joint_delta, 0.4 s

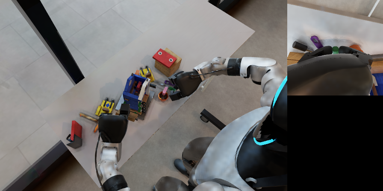R joints -29 -57 53 16 -92 -20 -50, 275 -142 27, 43 8 -90, -17 98 0, 12, tips -19 80 126, -19 97 122, -51 43 53. L joints -33 48 -46 24 41 -32 44, 316 90 111, 25 -59 -77, 29 -71 64, 10, tips 19 74 123, 13 86 122, 47 33 51. Camera 134 191 719, 28 -30 -91, -73 -68 0

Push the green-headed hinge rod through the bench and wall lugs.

R501498497498503500501488t500500500i500500500 L494497497504503498498490t500500500i500500500
